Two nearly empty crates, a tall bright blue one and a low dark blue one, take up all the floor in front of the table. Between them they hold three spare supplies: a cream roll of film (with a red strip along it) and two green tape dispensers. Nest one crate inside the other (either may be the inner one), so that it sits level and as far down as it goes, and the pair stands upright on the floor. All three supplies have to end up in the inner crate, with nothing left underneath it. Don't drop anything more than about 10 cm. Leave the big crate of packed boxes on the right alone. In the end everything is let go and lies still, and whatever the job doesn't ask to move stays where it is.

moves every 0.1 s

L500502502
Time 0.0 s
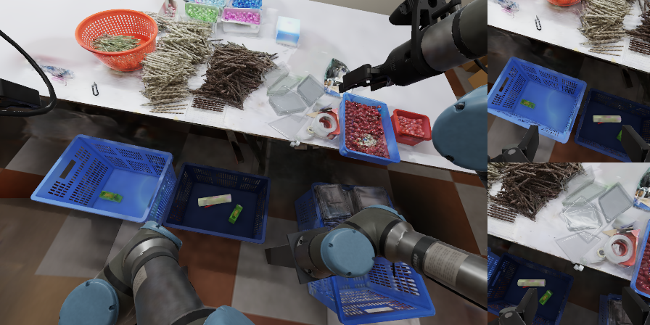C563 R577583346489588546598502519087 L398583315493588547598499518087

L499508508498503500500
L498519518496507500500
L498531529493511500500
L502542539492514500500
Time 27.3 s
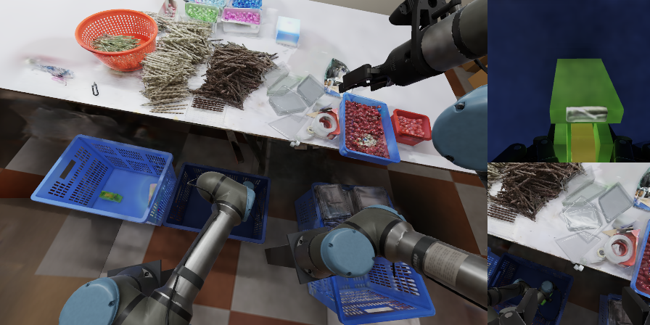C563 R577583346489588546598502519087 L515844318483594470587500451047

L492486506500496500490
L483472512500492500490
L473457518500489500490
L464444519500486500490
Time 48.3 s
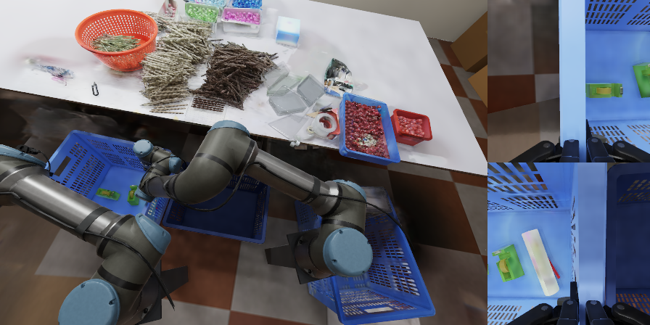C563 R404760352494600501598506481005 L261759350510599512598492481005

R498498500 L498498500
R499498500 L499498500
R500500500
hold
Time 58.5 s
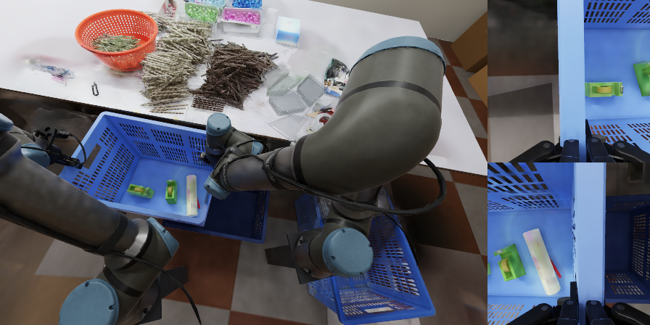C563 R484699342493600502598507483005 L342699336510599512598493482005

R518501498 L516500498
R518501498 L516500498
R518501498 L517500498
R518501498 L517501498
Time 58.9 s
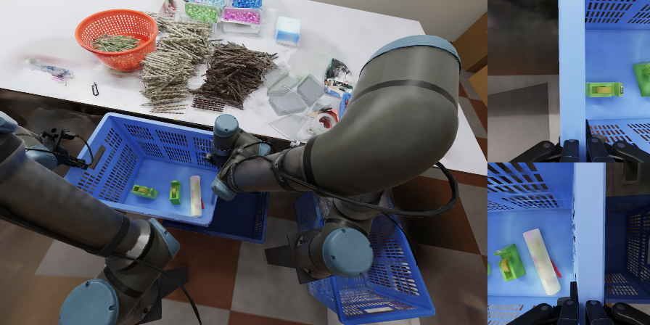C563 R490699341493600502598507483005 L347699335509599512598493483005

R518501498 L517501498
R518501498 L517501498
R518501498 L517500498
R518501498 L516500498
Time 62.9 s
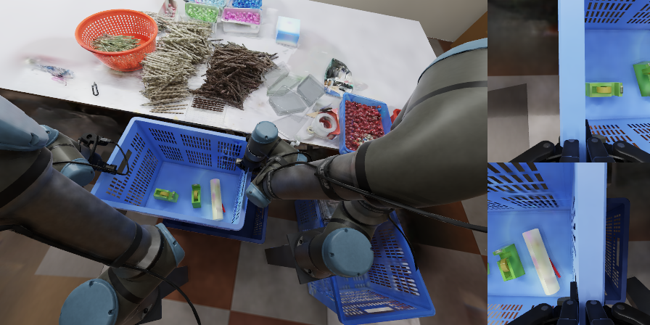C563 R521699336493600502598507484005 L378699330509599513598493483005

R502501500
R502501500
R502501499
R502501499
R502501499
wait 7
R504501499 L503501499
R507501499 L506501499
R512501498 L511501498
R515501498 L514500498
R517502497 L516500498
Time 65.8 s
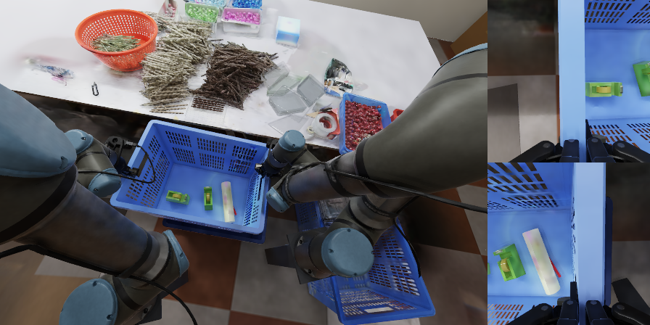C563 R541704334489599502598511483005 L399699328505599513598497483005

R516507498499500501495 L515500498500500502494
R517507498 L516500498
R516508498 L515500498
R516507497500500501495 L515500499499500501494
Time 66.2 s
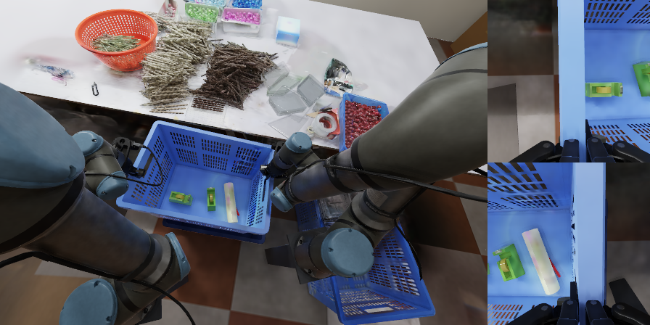C563 R547707333488599501598512483005 L405699327504599513598498483005

R516507497 L515500498
R517507496 L516500498500500502494
R516507497500500501495 L516500497
R517505497 L516500498
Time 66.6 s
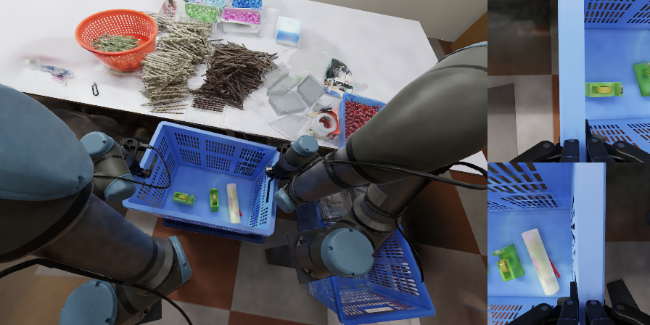C563 R552709333486599501598514483005 L410699327502599513598500483005

R517504497 L516500497
R517503496 L516500497
R517503496 L516500498
R517503496 L515501498
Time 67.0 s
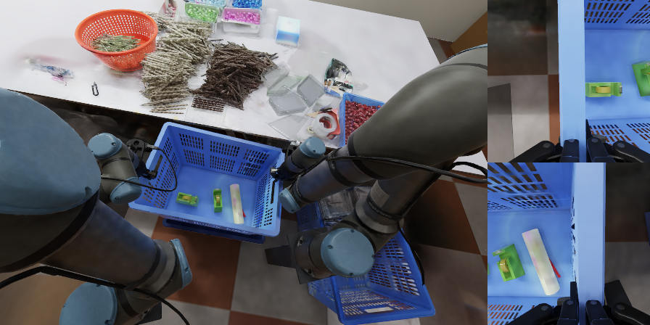C563 R557710332486599502597514483005 L416699326502599512598500483005

R517503496 L516502497
R517503496 L516502497
R517503496 L516502497
R514507497 L513506498
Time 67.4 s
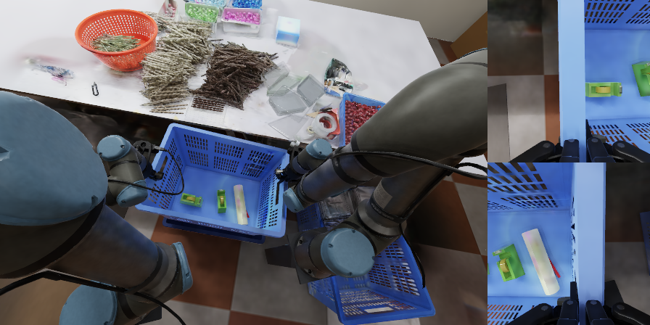C563 R564710331486599502597514483005 L422699325502599513598500483005

R511511497 L510511498
R509515497 L508515498
R508512497 L506513498
R504511498 L502513498
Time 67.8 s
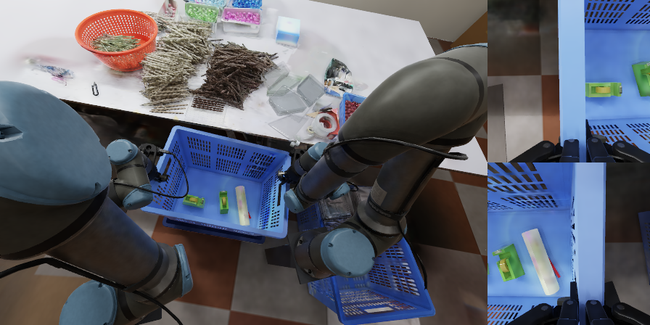C563 R566714331486599502597514483005 L425703324502599513598500483005

R500511498 L499515499
R498513498 L497517499
R498513499499500498495 L496517500499499499494
R498511499 L496517499
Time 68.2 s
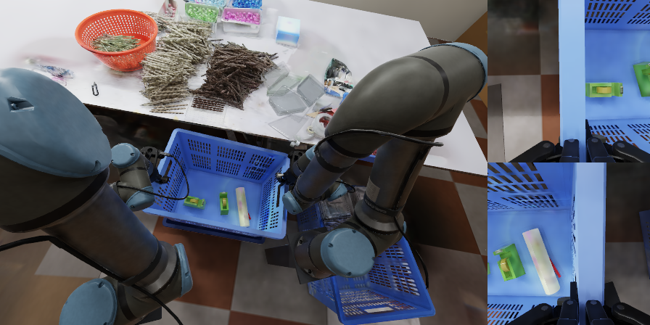C563 R566718330486599501598514483005 L424709324503599512599500483005

R497510500 L496517500
R496510499500500498495 L495517500500500499494
R496510500 L495517499
R496509499 L495517499500501498494
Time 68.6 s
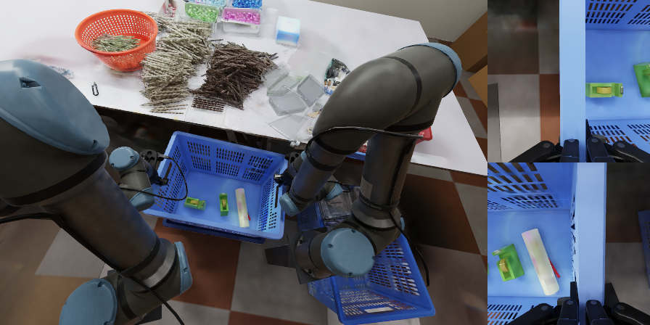C563 R565722330488599501598512483005 L423715324504599512599498483005

R496508499500500498495 L495517500
R495508499 L494517500500500498494
R496509500 L494517500
R496509500500500499495 L495517499500500498494
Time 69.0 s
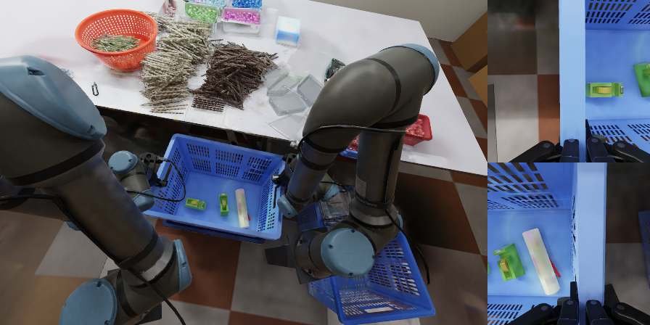C563 R563724330490599501598510483005 L421720324506599512599496483005

R496509499500500498495 L495517500
R496510499 L495517500500500498494
R497510500500500498495 L496516500
R497511500 L496517499
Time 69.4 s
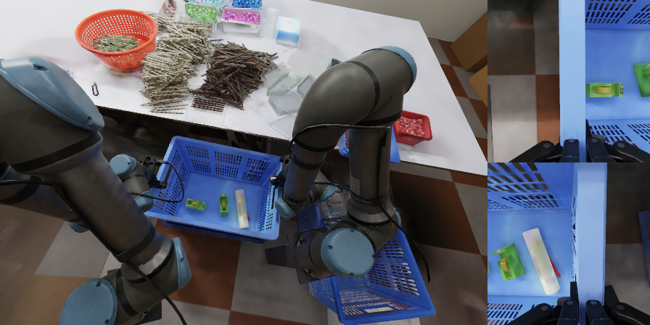C563 R561728330492600501598508483005 L419726324508599513598495483005

R498512500 L497517500500500499494
R498513499500500499495 L497518499
R498513499 L497517500
R499514499 L498518499
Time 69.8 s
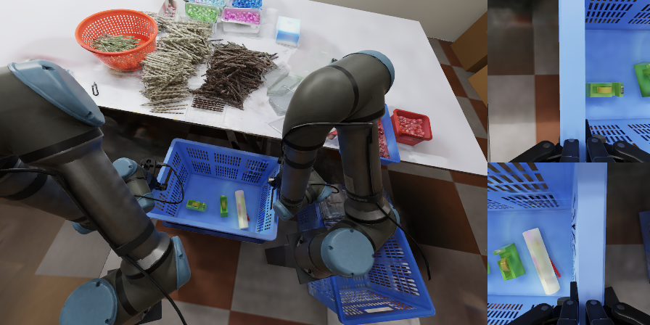C563 R560732330493600502598507484005 L418732324508599513598494483005

R500516500 L499518500500500499494
R500517500 L500518499
R500517499 L500517500
R501517499 L500517499
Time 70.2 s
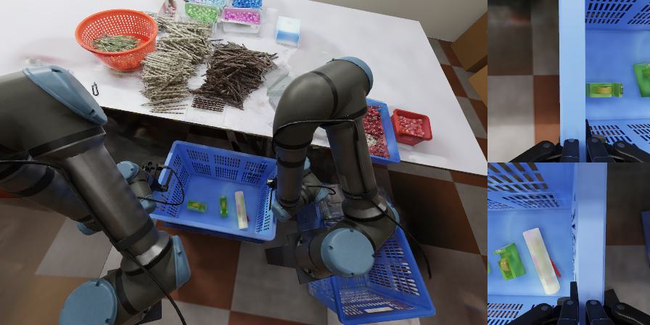C563 R560737330493600502598507483005 L418738324509599513598493483005

R501518499 L500518499
R501517500 L500518499
R501516499 L500516499
R501511499 L500512499
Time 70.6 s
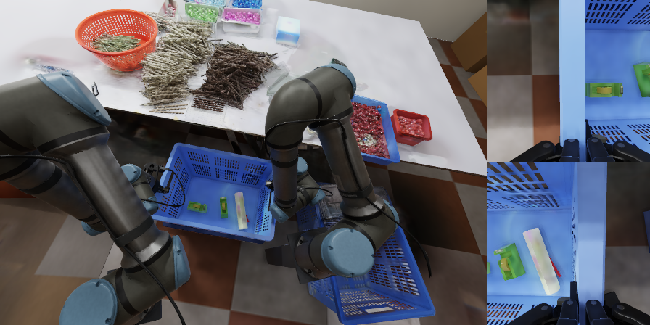C563 R560743330493600502598507483005 L418743324509599513598493483005

R501511499 L500511499
R501510499 L500511500
R501512499 L500511499
R501510499 L500510499
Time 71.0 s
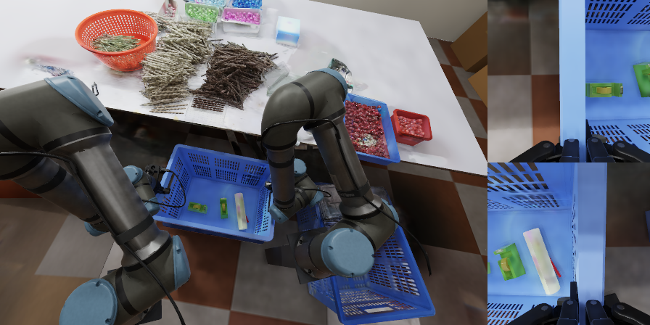C563 R560746330493600502598507483005 L418747324509599513598493483005

R501510499 L500510499
R501509499 L500509499
R501508499 L500508499
R501507499 L500507499
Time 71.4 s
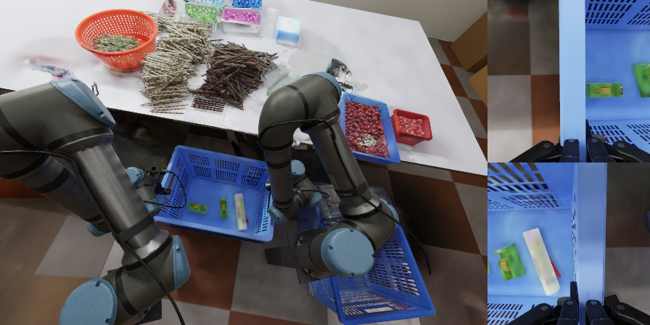C563 R560749330493600502598507483005 L418749324509599513598493483005

R501506499 L500507499
R501506499 L500506499
R501505499 L500506500
R501505500 L500506500
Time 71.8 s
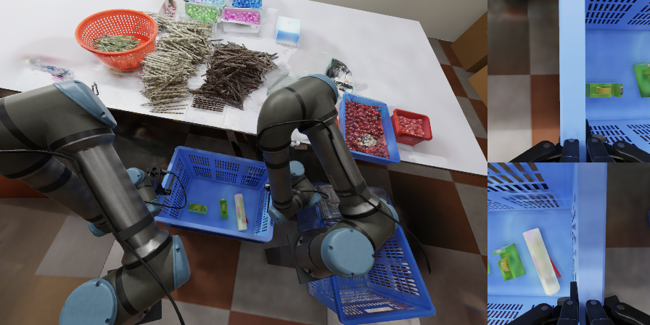C563 R560751330493600502598507483005 L418751324509599513598493483005

R501505499 L500505500
R501505499 L500504499
R501504498 L500504499
R501504499 L500504499
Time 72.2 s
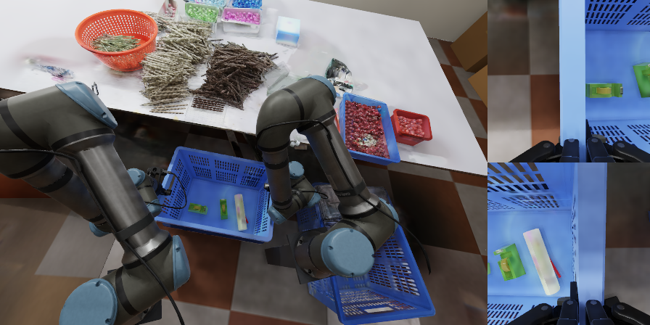C563 R560752330493600502598507484005 L418752324509599513598493483005

R501504499 L500504499
R501504499 L500504499
R501503499 L500503499
R501503499 L500503499
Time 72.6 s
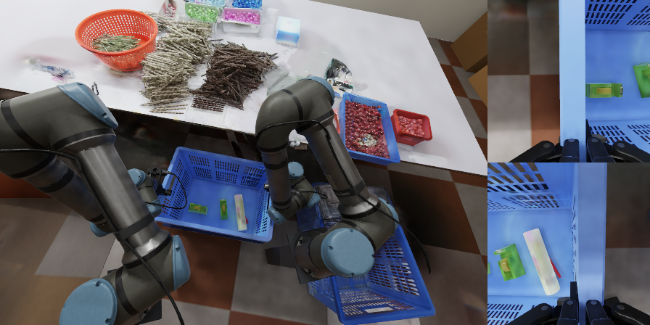C563 R560753330493600502598507484005 L418753324509599513598493483005

R501503499 L500503499
R501504499 L500504499
R501504499 L500504499
R501504499 L500505499
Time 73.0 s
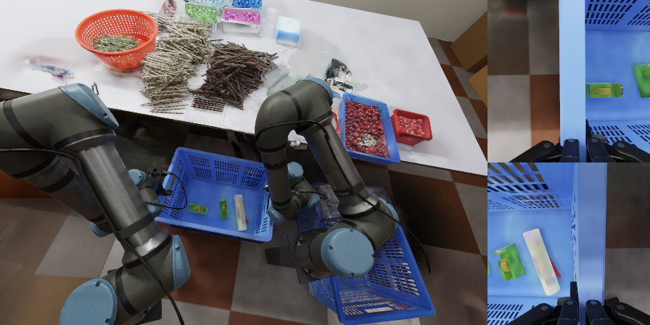C563 R560754330493600502598507484005 L418754324509599513598493483005

R501503499 L500504499
R501502499 L500503499
hold
hold
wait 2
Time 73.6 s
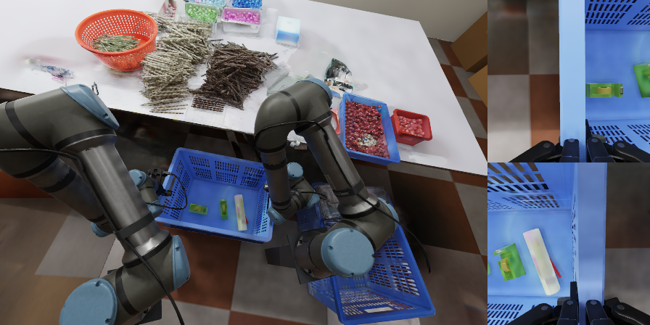C563 R560755330493600502598507484005 L418755324509599513598493483005

R500501500500501499540 L500500500499500500540
R500501500500501499540 L500500500499500500540
R500500499500500499540 L500500500500500500540
R500500499499499500533 L502500499500500500534
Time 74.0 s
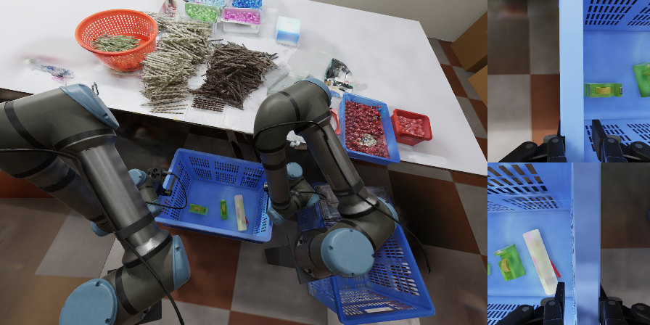C563 R560755330494600502598506483039 L418755324509599513598493483037

R500499499499500500520 L502499499500500500521
R500497500500500500507 L501498499499500500509
R499491501 L500492500
R500486500 L500487500
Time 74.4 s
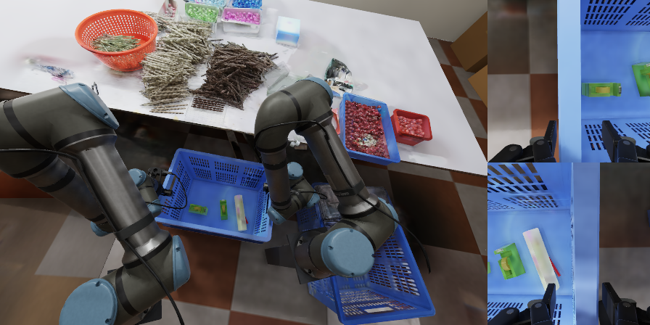C563 R561754330494600501598506483052 L418754324509599512598493483052

R500483501 L500483500
R500483500 L500483500
R500483500 L500483500
R500483500 L500483500
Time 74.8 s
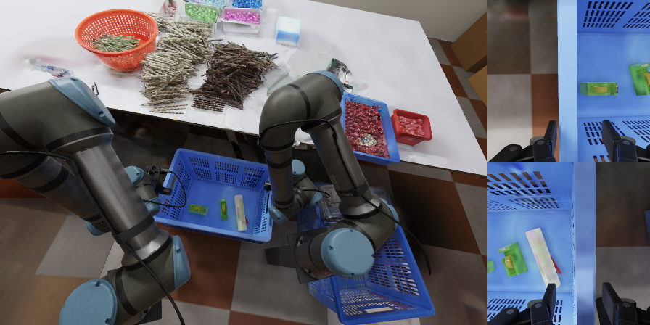C563 R561747330494600501598507483052 L418747324509599512598493483052

R500483500 L500483500
R500482500 L500483500
R500482500 L500483500
R499483501 L500483500
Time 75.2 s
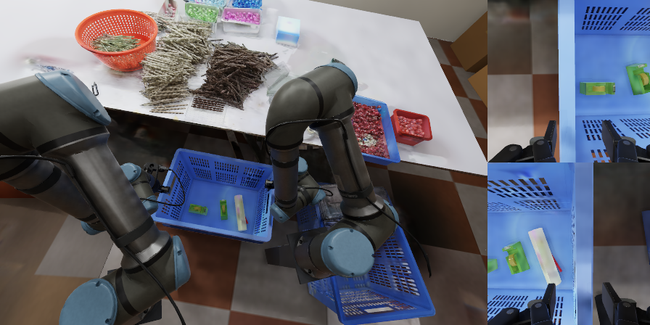C563 R561742330494600501598507483052 L418742324509599512598493483052

R500483500 L500483500
R500483500 L500483500
R500482500 L500483500
R500483500 L500483500
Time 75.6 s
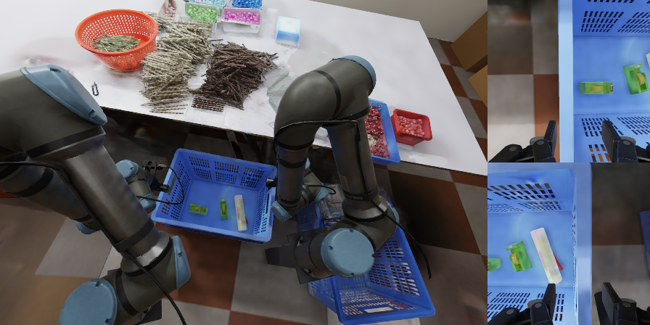C563 R560735330494600501598507483052 L418735324509599512598493483052

R500483500 L500483500
R500483500 L500483500
R500483500 L501484499
R500483500 L500484500
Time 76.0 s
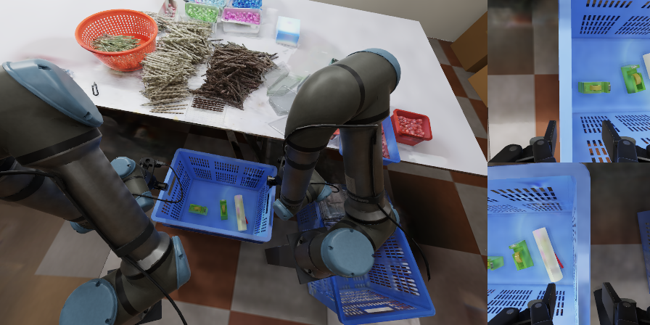C563 R560729330494600501598507483052 L418730324509599512598493483052

R500489500 L500489500
R500495500 L500495500
hold
hold
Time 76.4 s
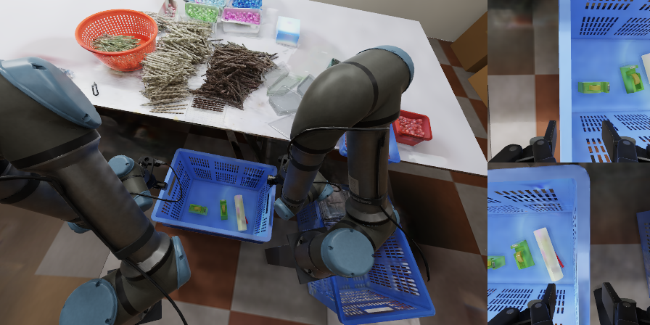C563 R560727330493600502598507483052 L418728324509599512598493483052

hold
hold
hold
hold
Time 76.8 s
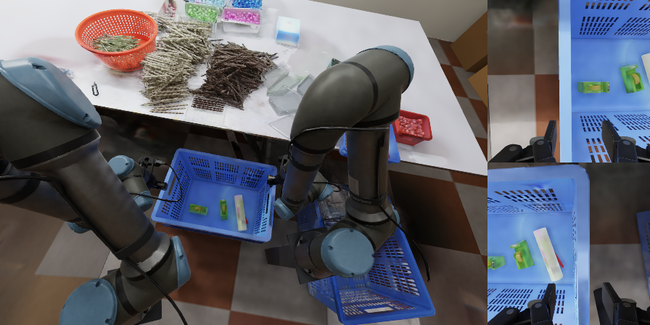C563 R560727330494600502598507483052 L418728324509599512598493483052

hold
hold
hold
hold
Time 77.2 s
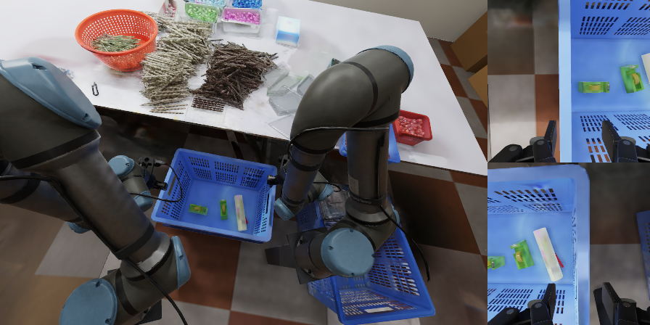C563 R561727330494600502598506483052 L418728324509599512598493483052

hold
hold
hold
hold
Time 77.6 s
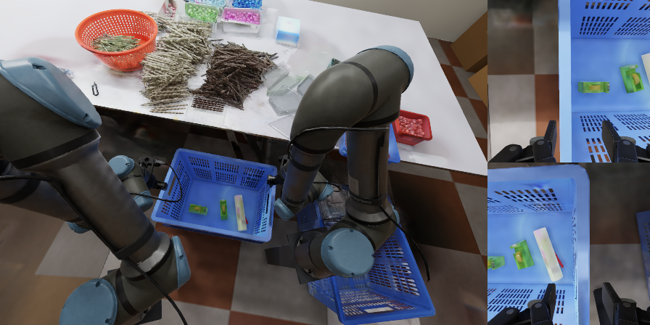C563 R561727330494600502598506483052 L418728324509599512598493483052

done
